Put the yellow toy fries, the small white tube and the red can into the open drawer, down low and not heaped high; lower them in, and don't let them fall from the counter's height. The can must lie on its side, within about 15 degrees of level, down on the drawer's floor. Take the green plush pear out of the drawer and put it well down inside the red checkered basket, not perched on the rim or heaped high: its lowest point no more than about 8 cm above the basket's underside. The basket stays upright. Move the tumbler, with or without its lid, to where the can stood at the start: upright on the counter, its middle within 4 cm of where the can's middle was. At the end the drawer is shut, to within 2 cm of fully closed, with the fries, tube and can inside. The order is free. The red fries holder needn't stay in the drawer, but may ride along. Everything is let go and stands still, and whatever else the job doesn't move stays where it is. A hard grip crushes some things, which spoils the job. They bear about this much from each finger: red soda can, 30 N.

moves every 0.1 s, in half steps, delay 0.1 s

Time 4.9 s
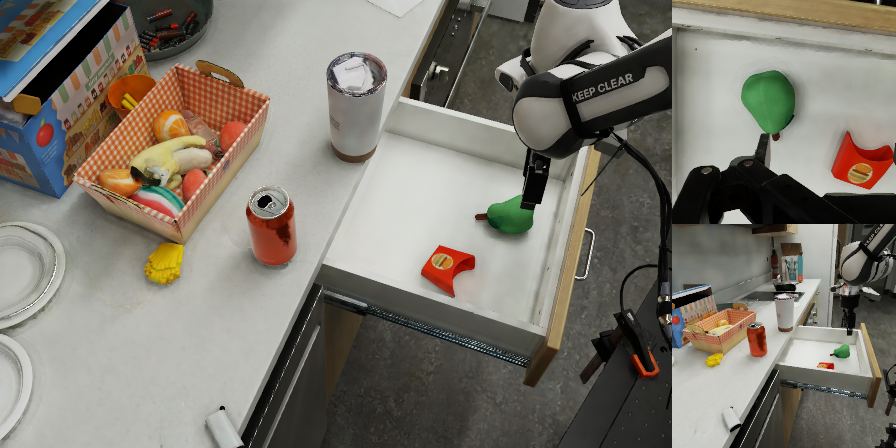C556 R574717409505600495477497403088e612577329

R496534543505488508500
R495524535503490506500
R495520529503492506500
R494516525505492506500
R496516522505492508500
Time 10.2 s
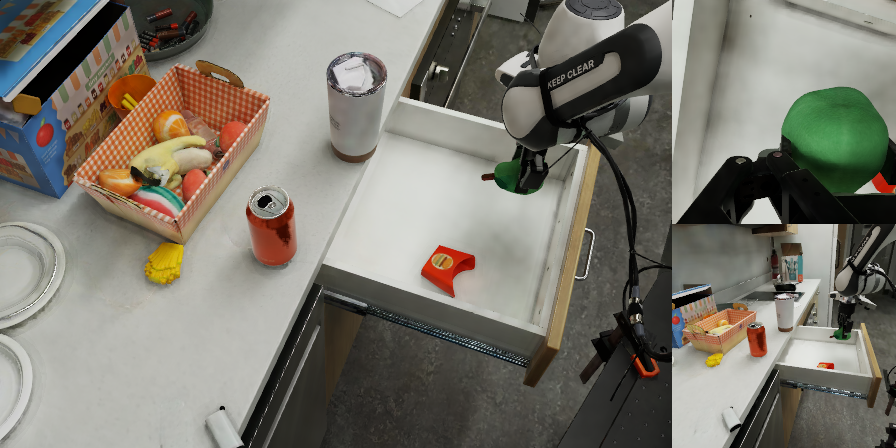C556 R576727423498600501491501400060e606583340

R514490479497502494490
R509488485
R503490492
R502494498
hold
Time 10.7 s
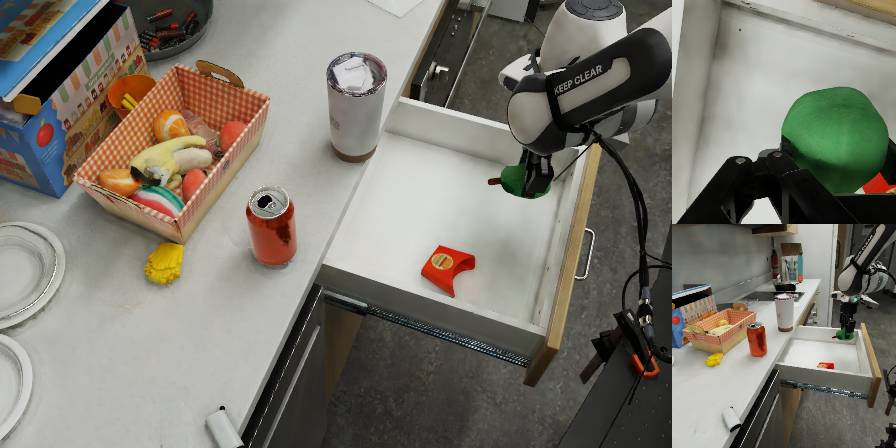C556 R578725420500600500490500400060e607582338

hold
R500504502
R498504504
R498504504
R498504504
R498504504
R498504504
R498504504
R498504504
R498504504
R498504504
R498502504
R498502504
R496500504
R496500504
R496500504
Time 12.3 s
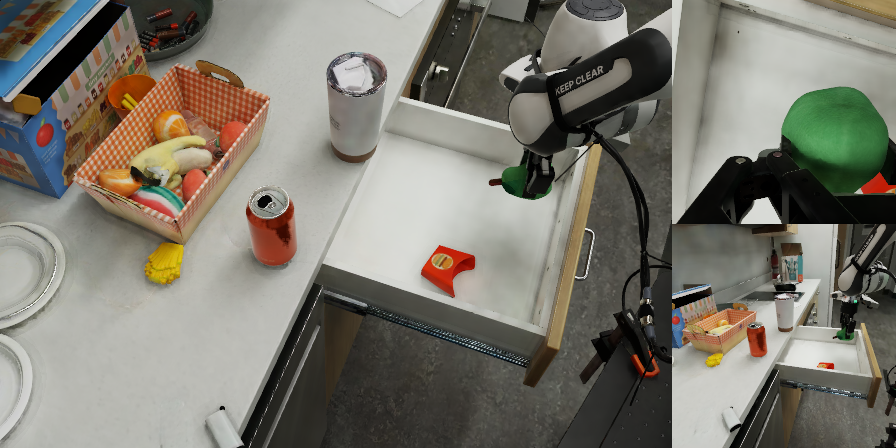C556 R578726420500600500490500401060e607582338

hold
hold
hold
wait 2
R479482486
R457464472
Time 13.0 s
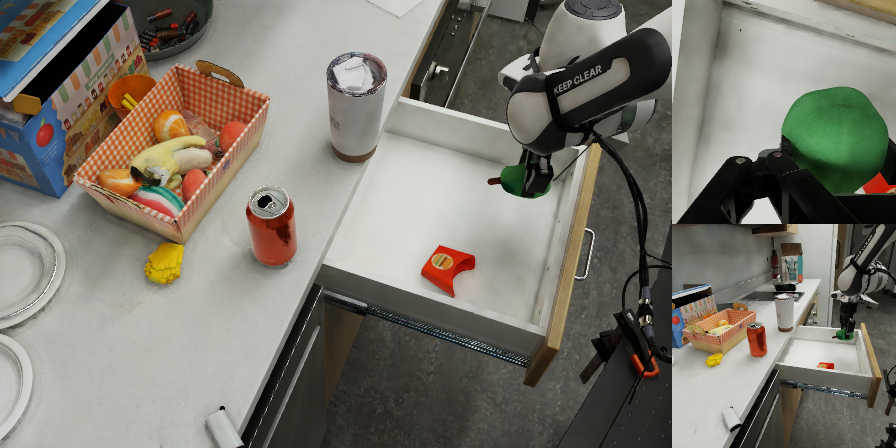C556 R577726420500600500490500400060e607582337

R436448464
R424438457
R424432455
R451446464
R455448464498506502490
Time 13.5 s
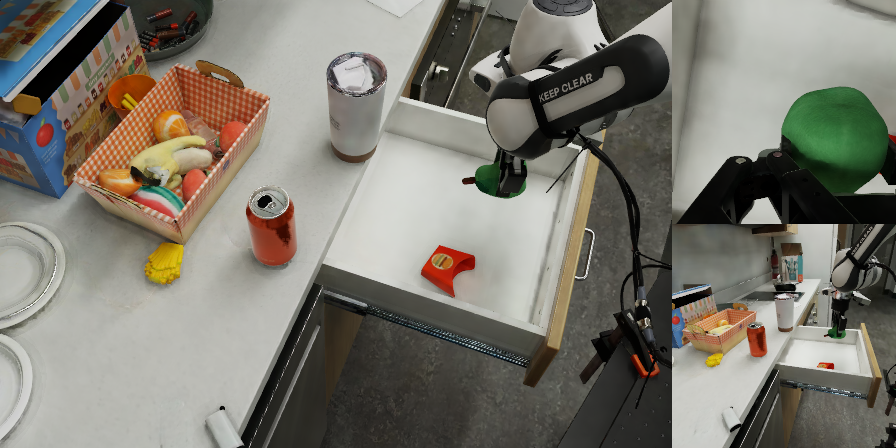C556 R563718415500600501491501400060e606580333

R455450464498508504490
R444444459498510504490
R455452464498508504490
R438440459501508506490
R424430455501510506490
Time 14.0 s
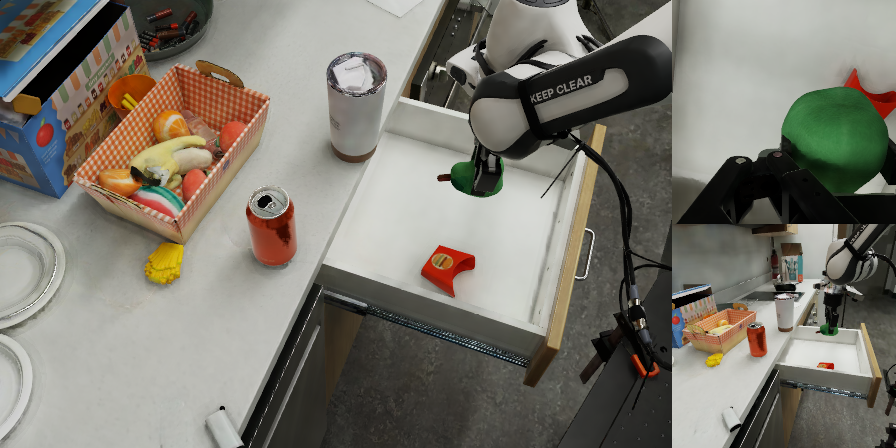C556 R552711410497600502487501401060e607578328

R405416450501512508490
R393408447501512508490
R389406452503512510490
R392410458503514510490
R405424468501512508490
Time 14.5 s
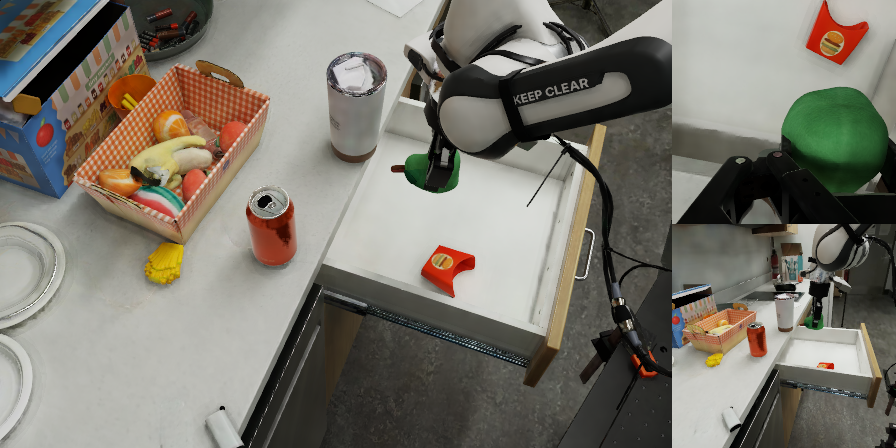C556 R530697403490599505480503402060e608576323

R416436477501512506490
R423446487500510504490
R449464493500508502490
R447468497500508500490
R440470499500508500490
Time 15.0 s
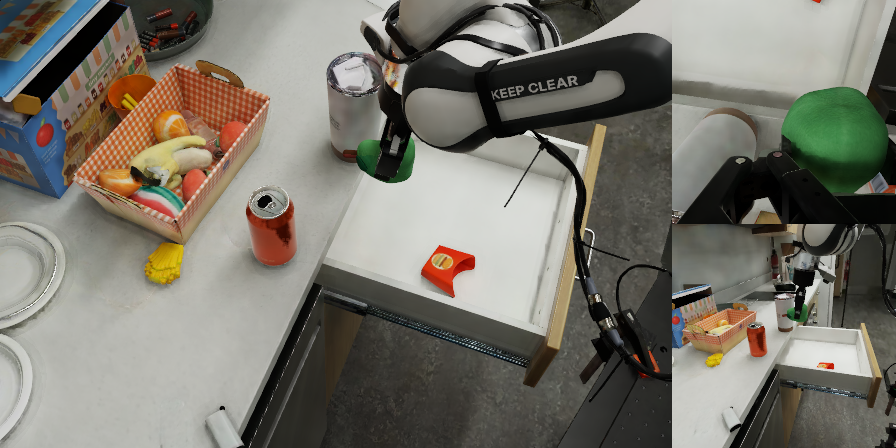C556 R514687399485599507475503403060e606576321

R426466501500508502490
R442474501498506502490
R438476506498506502490
R434474508500508502490
R421470509500508504490
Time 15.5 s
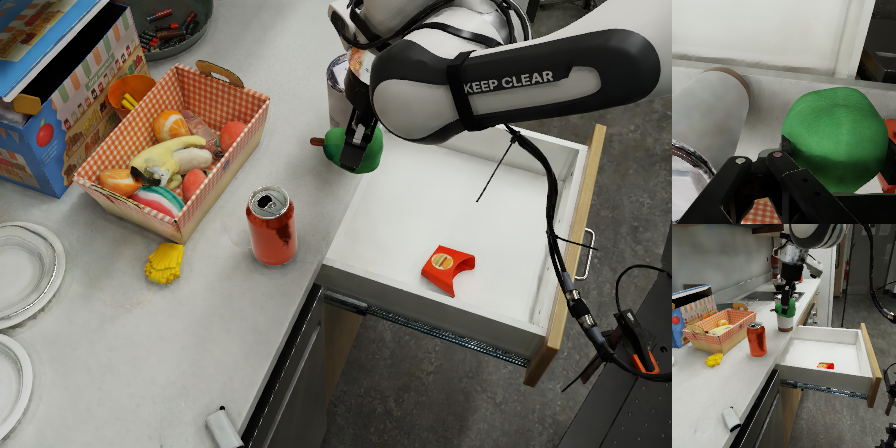C556 R502681400482598509471504404060e602578323

R438478506498506502490
R435480510498506502490
R429482516500508502490
R417478520500508504490
R437486514500506502490
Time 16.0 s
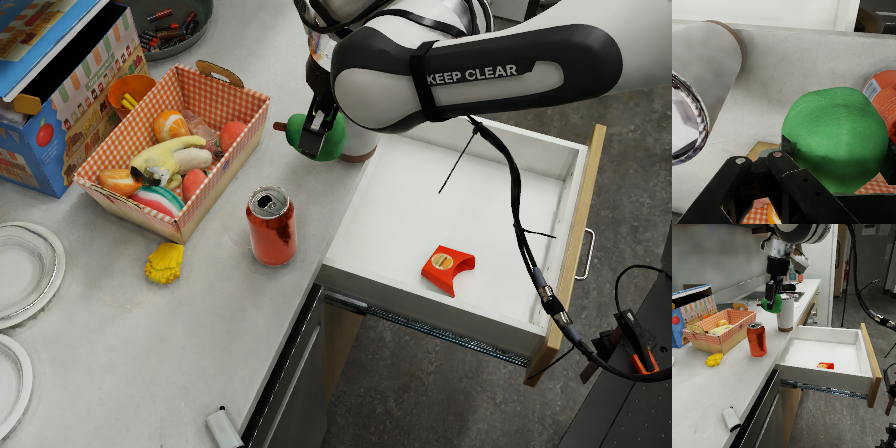C556 R489676401478597511468504405060e596581325

R433488518500506502490
R428490523500508502490
R414486528500508502490
R434492522500506500490
R430496526500506502490
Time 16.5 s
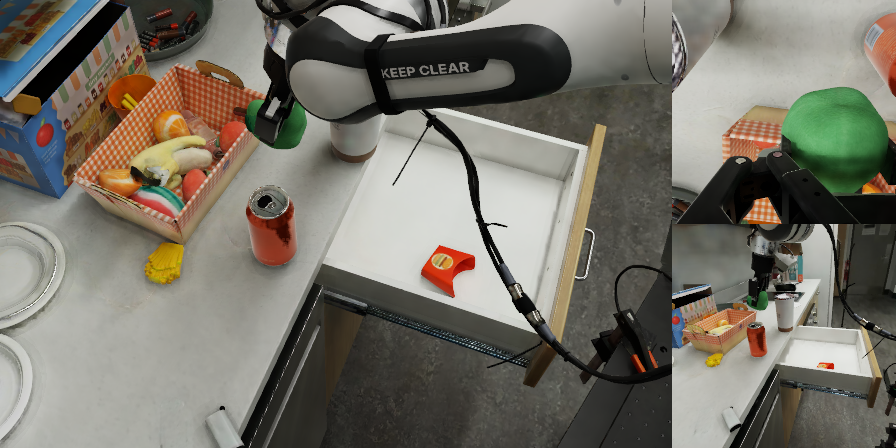C556 R475673404476596513464504407060e588587329

R424500531500506502490
R415500536500508504490
R432500526500506502490
R428506529500506502490
R422510531500506504490
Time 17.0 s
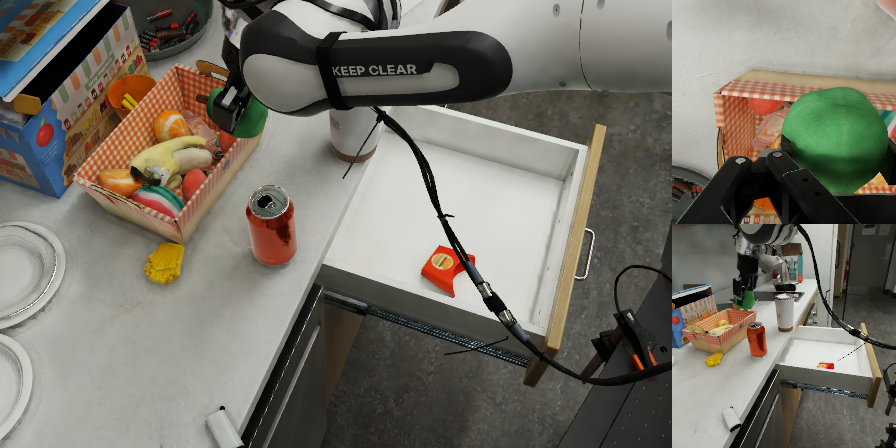C556 R463673409473595515461503408060e579595333

R413514538501508506490
R432512530500506504490
R431526532500506504490
R429534533500506504490
R421542535501506506490
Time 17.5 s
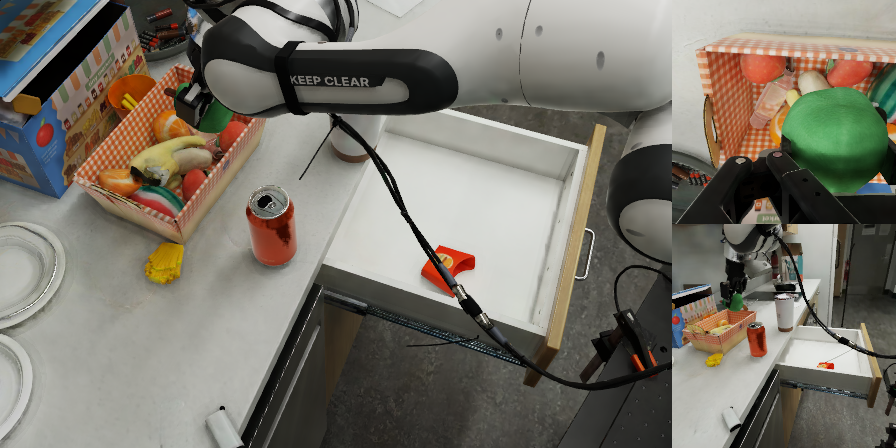C556 R450677414470594517458503410060e571607337

R434536530501506506490
R454554520501506506490
R471566511501504506490
R480560506501504506490
R486556501
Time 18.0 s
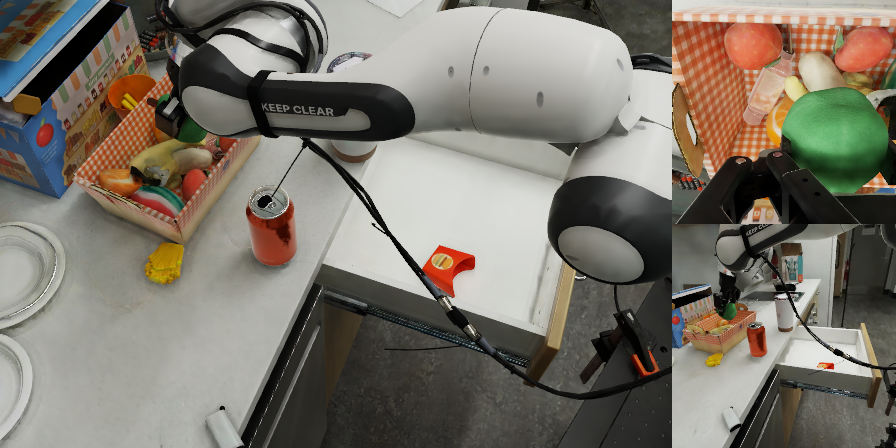C556 R443688418468593519455503411060e565618341

R492548497498500504490
R498534496
R498528496
R498526498
R498520498
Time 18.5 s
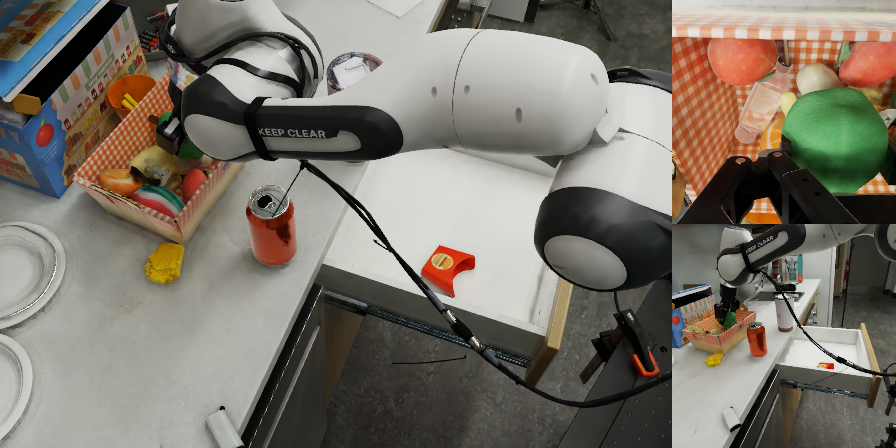C556 R442696418468593519455503411060e563622341

R498520500
R496518500
R494516503
R494512503
R500508500500500504519
